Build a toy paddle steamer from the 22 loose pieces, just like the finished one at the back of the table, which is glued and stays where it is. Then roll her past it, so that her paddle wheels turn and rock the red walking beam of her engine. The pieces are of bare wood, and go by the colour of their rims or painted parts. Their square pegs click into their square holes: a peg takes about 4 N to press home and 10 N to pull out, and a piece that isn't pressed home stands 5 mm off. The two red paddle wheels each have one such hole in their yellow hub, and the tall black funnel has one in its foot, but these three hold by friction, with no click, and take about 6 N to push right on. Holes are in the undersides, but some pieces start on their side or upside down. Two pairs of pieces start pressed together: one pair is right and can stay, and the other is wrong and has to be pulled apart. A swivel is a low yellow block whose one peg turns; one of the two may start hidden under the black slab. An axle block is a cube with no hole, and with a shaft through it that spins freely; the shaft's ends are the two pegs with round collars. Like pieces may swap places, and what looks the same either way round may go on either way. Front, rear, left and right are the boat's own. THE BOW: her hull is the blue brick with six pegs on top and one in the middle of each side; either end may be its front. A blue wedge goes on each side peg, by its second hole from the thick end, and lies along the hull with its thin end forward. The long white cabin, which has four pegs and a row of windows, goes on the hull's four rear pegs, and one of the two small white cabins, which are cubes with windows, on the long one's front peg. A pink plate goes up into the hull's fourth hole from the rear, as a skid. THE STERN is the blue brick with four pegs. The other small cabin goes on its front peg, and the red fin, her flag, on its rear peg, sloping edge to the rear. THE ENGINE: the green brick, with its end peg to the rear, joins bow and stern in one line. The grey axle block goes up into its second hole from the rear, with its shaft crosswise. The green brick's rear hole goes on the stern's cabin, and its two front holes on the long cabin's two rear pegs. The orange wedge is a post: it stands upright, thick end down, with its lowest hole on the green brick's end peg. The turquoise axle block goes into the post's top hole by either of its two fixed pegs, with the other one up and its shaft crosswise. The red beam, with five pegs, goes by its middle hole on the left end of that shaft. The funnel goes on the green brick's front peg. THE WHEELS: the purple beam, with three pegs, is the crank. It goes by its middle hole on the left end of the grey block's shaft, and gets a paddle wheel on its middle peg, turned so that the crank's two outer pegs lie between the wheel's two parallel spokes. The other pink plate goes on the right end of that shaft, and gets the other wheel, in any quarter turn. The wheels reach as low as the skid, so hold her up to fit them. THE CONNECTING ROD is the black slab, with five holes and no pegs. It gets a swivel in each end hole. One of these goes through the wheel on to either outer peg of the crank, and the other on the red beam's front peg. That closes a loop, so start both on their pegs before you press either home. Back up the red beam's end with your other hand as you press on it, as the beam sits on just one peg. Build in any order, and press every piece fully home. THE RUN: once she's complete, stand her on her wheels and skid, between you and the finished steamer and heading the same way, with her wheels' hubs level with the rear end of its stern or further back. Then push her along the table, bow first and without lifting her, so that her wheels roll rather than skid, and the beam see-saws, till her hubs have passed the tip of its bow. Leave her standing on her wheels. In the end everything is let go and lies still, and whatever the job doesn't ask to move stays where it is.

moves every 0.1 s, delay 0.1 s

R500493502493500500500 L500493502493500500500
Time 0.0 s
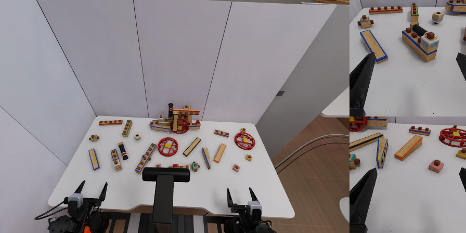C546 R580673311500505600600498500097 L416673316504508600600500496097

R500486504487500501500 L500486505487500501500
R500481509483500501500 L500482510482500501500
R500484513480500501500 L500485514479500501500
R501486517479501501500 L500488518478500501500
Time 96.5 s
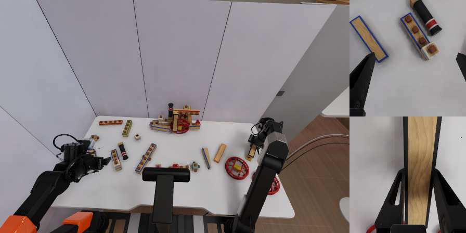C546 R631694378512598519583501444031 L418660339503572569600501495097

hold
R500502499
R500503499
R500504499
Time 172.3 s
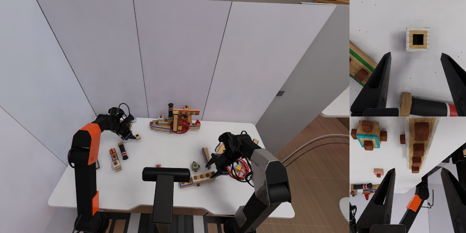C546 R548678330450586487522498402053 L442688391540587531563498423059

L502500500
L502500500
L502500499
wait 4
L504508503
L507515505
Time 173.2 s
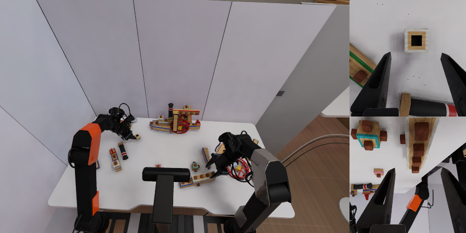C546 R548678330450586487522498402053 L443688392540586531563499422059

L508519504
L506518503
L505513504
L504510504
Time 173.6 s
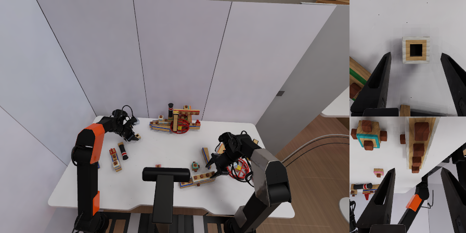C546 R548678330450586487522498402053 L446694393540587530562499422059

L503509503
L503509503
L502507502
L502507502
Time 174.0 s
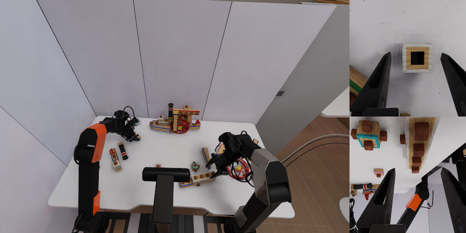C546 R548678330450586487522498402053 L447696394540587530562499422059

L502507502
L502505502499499500460
L501503501499499500460
L500502501499499500460
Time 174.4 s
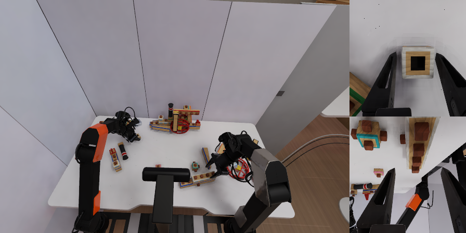C546 R548678330450586487522498402053 L447698394540587530562498422031

L500501501500499500469
L500501500500500500469
L500501500500500500469
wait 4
L501488499
L502477499500499499490
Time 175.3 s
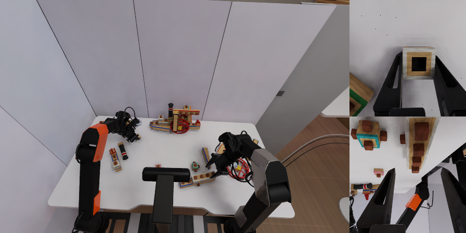C546 R548678330450586487522498402053 L447698394539587529563498422031

L512470494502497497490
L521468488505495495490
L523472484505496495490
L524473483506496494490
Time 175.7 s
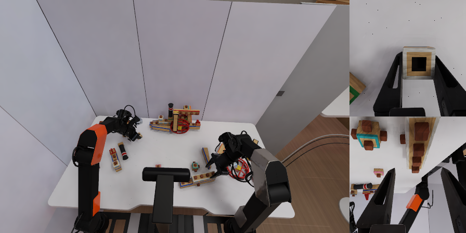C546 R548678330450586487522498402053 L453689390542585533567495426031

L526474482506495492490
L529474478506496492490
L519480485505498495490
L519479486505498493490
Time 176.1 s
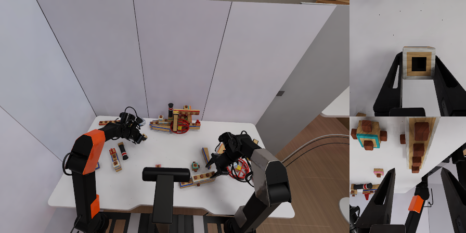C546 R548678330450586487522498402053 L461684385546580539571493430031

L523479484504495491490
L528478478504496490490
L520481485504499493490
L519480486503498492490
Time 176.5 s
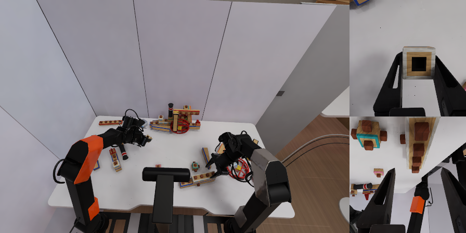C546 R548678330450586487522498402053 L470678379552573544574487435031

L523479484502496489490
L528479478502497488490
L529476478503498487490
L529475478502498486490
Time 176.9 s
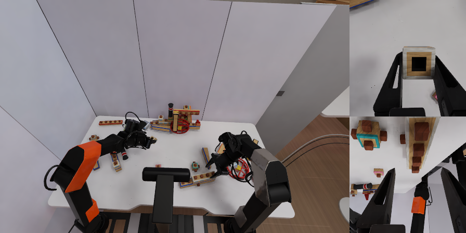C546 R548678330450586487522498402053 L479672373559565548576476439031

L526478480502498487490
L525478479501499487490
L527478478500499485490
L523480481500499487490
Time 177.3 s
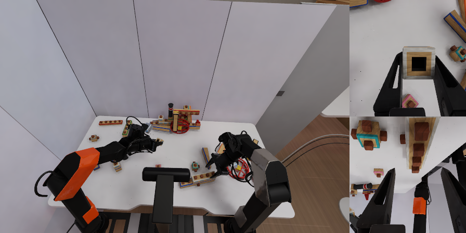C546 R548678330450586487522498402053 L489665365568554551573462443031

L524481481499500487490
L526480480498500485490
L522483483499501488490
L522483482498501488490
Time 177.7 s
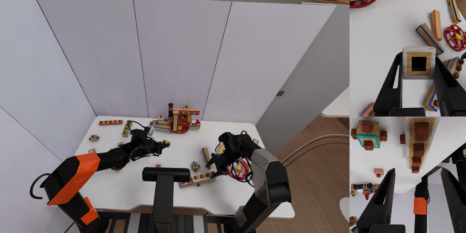C546 R548678330450586487522498402053 L499658358577541550564446445031

L524481481496500485490
L520484484497501488490
L521485483497502488490
L524482482495502485490
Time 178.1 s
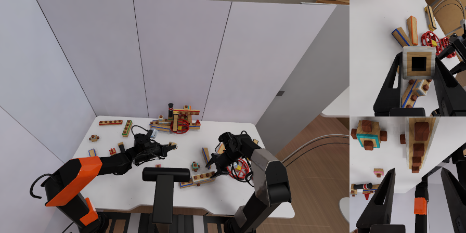C546 R548678330450586487522498402053 L507652352582529548554433449031

L519487484497503489490
L520489485496503490490
L524486483493502486490
L519489486495502490490
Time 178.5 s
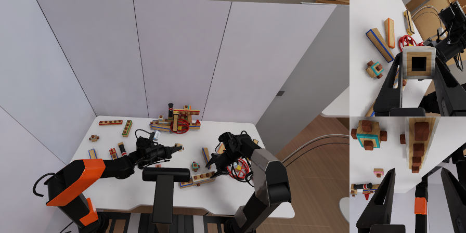C546 R548678330450586487522498402053 L515646345588517544539420454031

L519490485495504490490
L522485484493504486490
R497486500504505505506 L528483480492505484490
R493472501507510509506 L529485479491506484490
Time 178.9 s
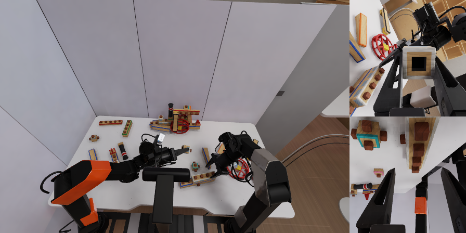C546 R548676329448585488520499402056 L523641339592505539521411461031

R493463501510512512500 L526487481491506486490
R492460500512511513500 L523489484492505488490
R493459499512511514500 L513494491496503494490
R492459498511510514500 L506498496
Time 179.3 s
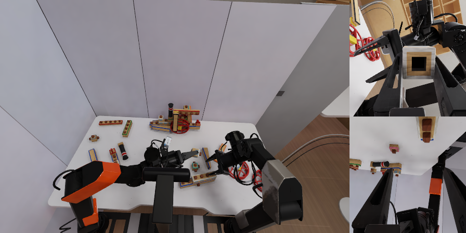C546 R544662330433574507502512401059 L531637333594494533505405470031

R496473498508506509500 L501498500
R495473498508504509500 L501497500
R494468499507505512500 L500497500
R495473500507504510500 L500497500
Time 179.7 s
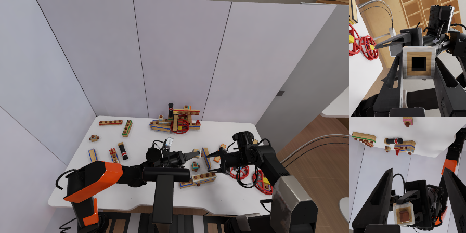C546 R541651329424562519492520402059 L531637333594494533505405470031

R496474499507503509500 L500498500
R495473499506503509500
R495474499506503509500
R496479499506502507500
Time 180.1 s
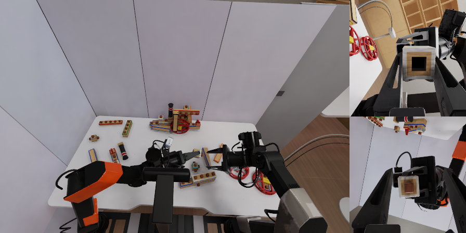C546 R539642329418552525485524404059 L531636333594494533505405470031

R495484500505500505500
R494488500503500505500
R494491501502500504500
R494493499502499503500
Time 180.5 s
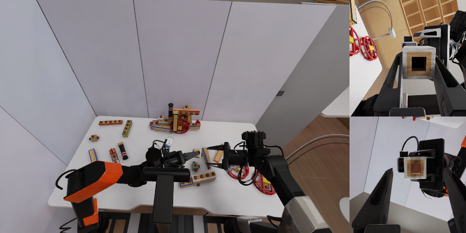C546 R538636330415544529481527406059 L531636333594494533505405470031

R494493500502499503500
R495494500502500503500
R495494500502500503500
R496495499
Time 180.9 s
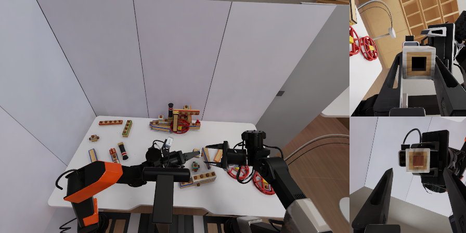C546 R535633330413539530480529406059 L531636333594494533505405470031

R497497499
hold
hold
hold
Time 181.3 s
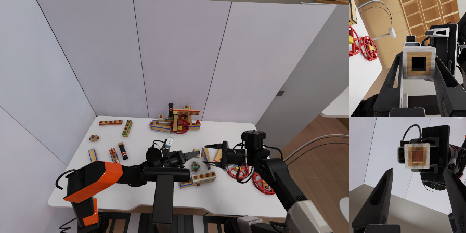C546 R535632330413538530481529406059 L531636333594494533505405470031

hold
R492504503501500501500
R486507505
R487507503
R489506503
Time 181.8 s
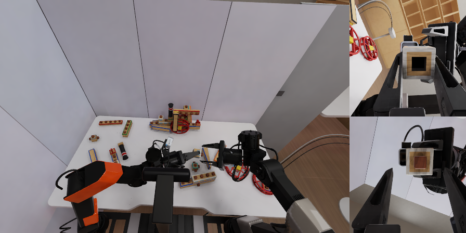C546 R531634331412537531480530407059 L531636333594494533505405470031

R490506504
R493505502
R494505502
R494505503
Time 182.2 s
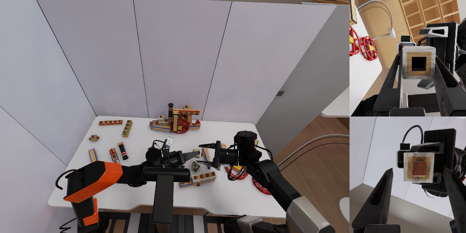C546 R528634332412537531480531407059 L531636333594494533505405470031

R493506503
R495505503
R495505503
R494505503
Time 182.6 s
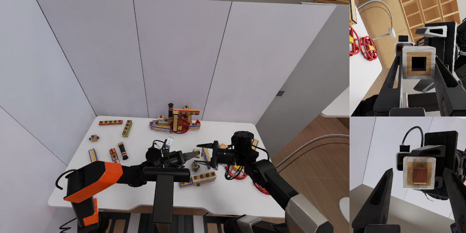C546 R526635332412536531480531407059 L531636333594494533505405470031

R496504502499500500460
R498503501499500500460
R499503501499500500460
R499502501499499500470
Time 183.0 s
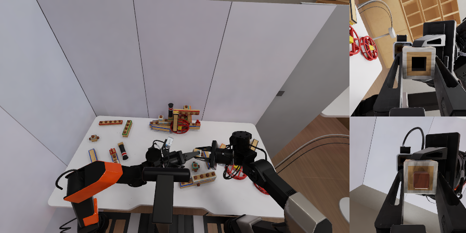C546 R525636333412536531480531407031 L531636333594494533505405470031

R499502501499499500470
R500502501499500499470
R500502501
R499502501
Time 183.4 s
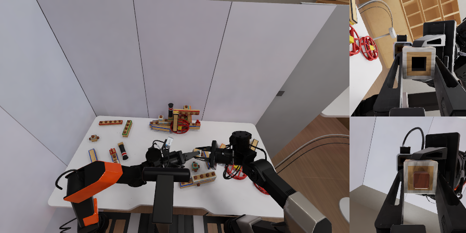C546 R525636333412537531480530407031 L531637333594494533505405470031

R499502500
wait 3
L500499499500500500523
L500499499500500500523
L500499499500500500519
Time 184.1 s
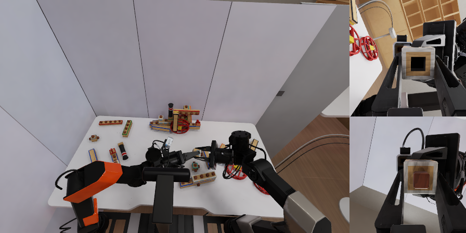C546 R525637333412538530480529406031 L531636333594494533504405470050

hold
R501498500
R501498500
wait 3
L489501497
L478501493
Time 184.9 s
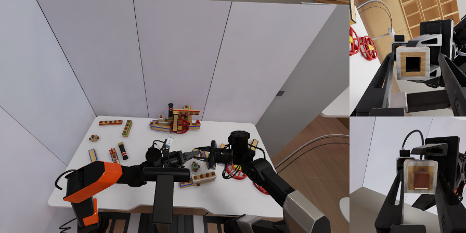C546 R525637333412538530480529406031 L531636333594494533505405470053

L466502494503497503500
L460499496507494506500
L468496500506494505500
R501503499506497496490 L469497502506493507500
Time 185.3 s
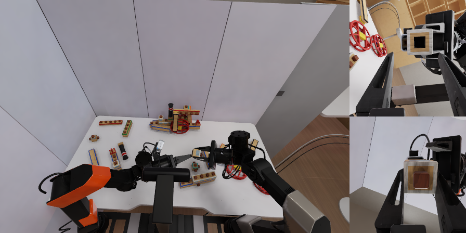C546 R525637333412538530480529406031 L520639330593499536512407466053

R502507499512493493490 L466501505508491511500
R502508499514492491490 L460504505509491514500
R501508500514492491490 L459500505509491513500
R501508500514492491490 L457500506508490513500
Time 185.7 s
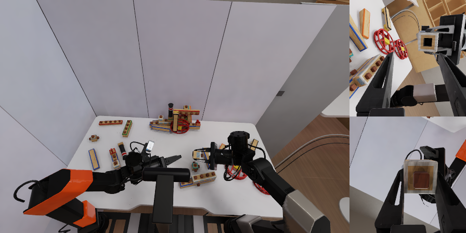C546 R526639332414542528495549413031 L506641332587511548534416457053

R501509500514492491490 L458501505508491514500
R501506500508496494490 L472498503505494508500
R500506500507495494490 L472498503504495508500
R500506499511492492490 L466504505505494513500
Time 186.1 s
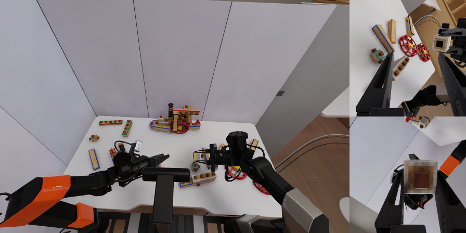C546 R527642332416546528508562422031 L495643333580521556551427454053

R500505500508495495490 L472502505504494509500
R500506500507495495490 L471498505504494508500
R501507499511492493490 L466503505504494512500
R500506499508494494490 L471503505503494510500
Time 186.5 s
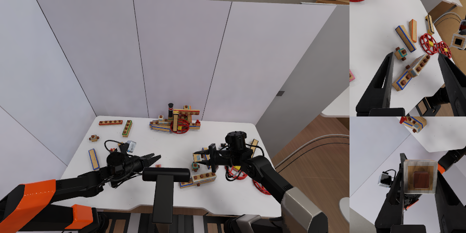C546 R527644332417549527519570431031 L485646335573529562564438455053

R500506500507494495490 L470499505503495509500
R500506500510492493490 L465502505503495512500
R500506500507493494490 L468502505502494510500
R500506500507493495490 L467501505501495510500
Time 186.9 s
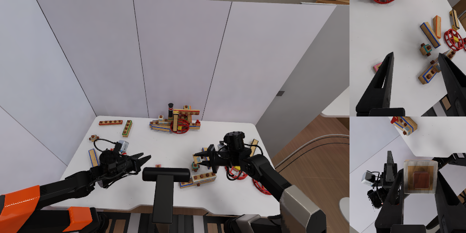C546 R527646331419553525532576443031 L473648336563538567575451457053

R500507499509492494490 L463504505501495512500
R501506500508493494490 L464503506501494511500
R500506499507493495490 L464502505500495510500
R500506500508493495490 L462504505500496511500
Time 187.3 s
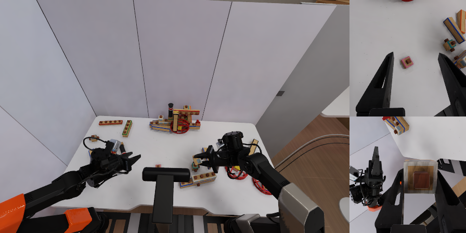C546 R528648331420556523544580458031 L460650338552548570585466460053

R500507500508492494490 L460505506500494512500
R500506499508492494490 L459505506499494512500
R500506500508492494490 L460505506498495511500
R501506499508492494490 L457506507497494511500
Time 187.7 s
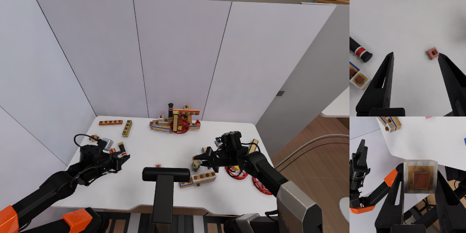C546 R528650331422559521553580472031 L447653340543556571590479463053

R500504500504495497490 L471504505498495506500
R500504500504495497490 L470504506498495506500
R500505500507493495490 L466506505497497508500
R500506500508492495490 L457508507495494509500
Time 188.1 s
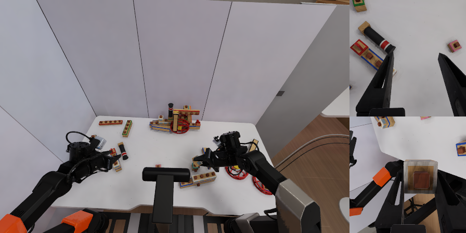C546 R529652330424562520560578486031 L434654341533562571593490465053

R500504500504494497490 L470506505496495506500
R500505500504494497490 L470507505496495505500
R500506500506493496490 L467508504496497506500
R500506499507492495490 L458509506495495506500
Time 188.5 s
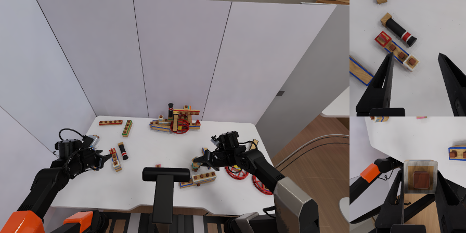C546 R529653330425564518564577497031 L424656342527567570594497467053

R501504500505495496490 L471507505495496503500
R500505499506492496490 L485505504497496500500
R501507499510488494490 L496503501
R501509499510486493490 L498501500
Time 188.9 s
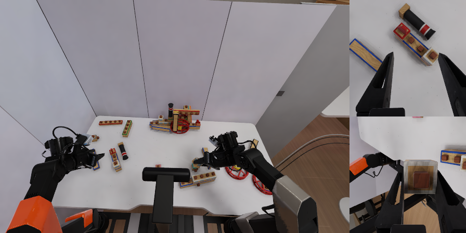C546 R529655330427566516568572513031 L416658344521571568595500470053

R501509499510486493490
R500510500510486493490
R500510499510485493490
R501509499510485494490
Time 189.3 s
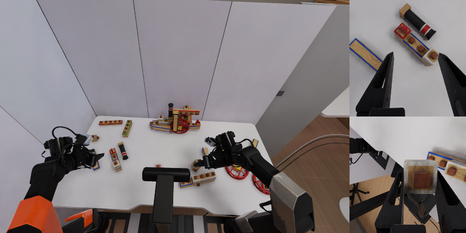C546 R530658329430571512569561538031 L415658344521570568596500470053

R501509499510485494490
R501509499509485494490
R501509499509484494490
R501509499509484495490
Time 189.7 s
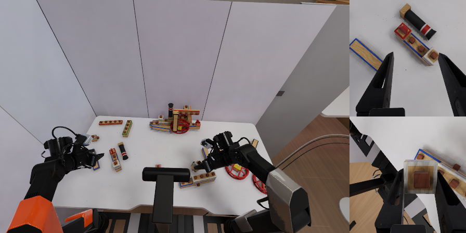C546 R531662328434575508561547564031 L415658344521570568596500470053

R501510499509484495490
R501510499509484495490
R501509499508484495490
R500509499508484495490
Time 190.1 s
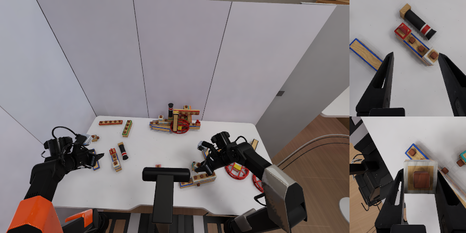C546 R531665328438578503546533582031 L415658344521570568596500470053

R500509499508483495490
R501509499508483496490
R501510500507483496490
R501510499507483496490
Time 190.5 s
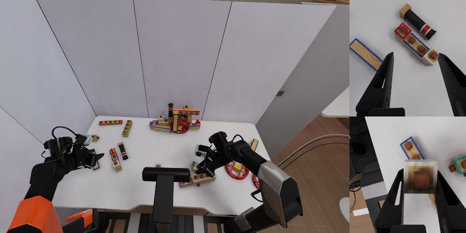C546 R532667327441581499529521593031 L415658344521570568596500470053

R501510499507483496490
R501509499507482497490
R501509499507482497490
R501511499506483497490
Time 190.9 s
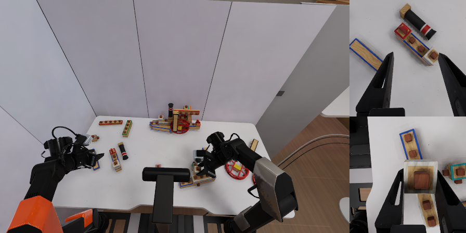C546 R533670327446584494505510599031 L415658344521570568596500470053

R501512499506483497490
R501513499503488498490
R500512499501494499490
R500511499501496499490
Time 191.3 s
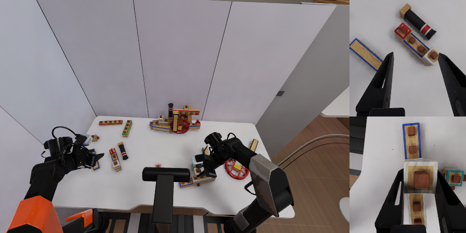C546 R533675326449586490485503599031 L415658344521570568596500470053

R500508500501496499490
R499508500501497499490
R499508500
R499509499500498499490
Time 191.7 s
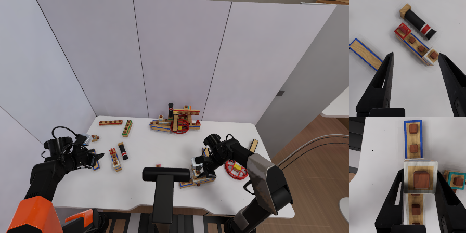C546 R533677326450586489482502598031 L415658344521570568596500470053

R499507500
R499504500
R499502500
hold
